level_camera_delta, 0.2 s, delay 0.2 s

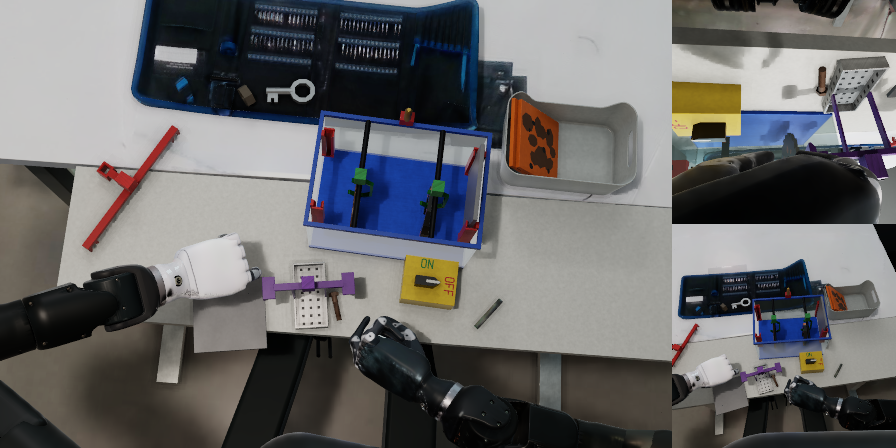R 57 1179 168, -11 69 71, -99 -9 -7, 17, tips -33 90 167, -36 133 177, -33 94 115, -52 95 112, -70 99 108. L -155 1229 237, 10 99 13, 96 -13 25, 49, tips 3 84 165, 5 153 179, 14 99 111, 32 102 111, 50 107 111. Camera 1279, 0 97 25, 100 0 0

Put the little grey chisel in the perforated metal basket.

R547502495490519502507 L503494493488488490499t500501500i500500500
